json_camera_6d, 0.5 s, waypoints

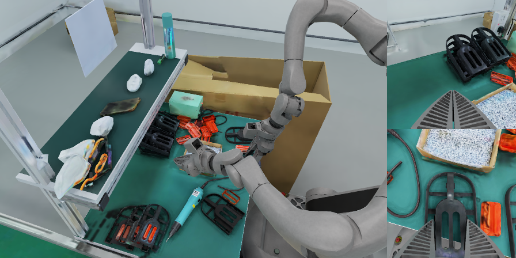R 244 135 1190, -26 66 71, 2 -73 68, 55. L -68 129 1099, -59 7 81, 66 -54 52, 0. Camera 983, 0 -70 -72
{"right": {"position": [0.244, 0.135, 1.190], "rotation": [-0.965, -0.191, -0.182, 0.016, -0.730, 0.683], "gripper": 0.055}, "left": {"position": [-0.068, 0.129, 1.099], "rotation": [-0.470, -0.840, -0.273, 0.660, -0.539, 0.523], "gripper": 0.000}}

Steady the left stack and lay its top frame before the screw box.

{"right": {"position": [0.242, 0.135, 1.189], "rotation": [-0.963, -0.195, -0.184, 0.017, -0.730, 0.683], "gripper": 0.015}, "left": {"position": [-0.068, 0.129, 1.099], "rotation": [-0.470, -0.840, -0.272, 0.661, -0.539, 0.522], "gripper": 0.000}}
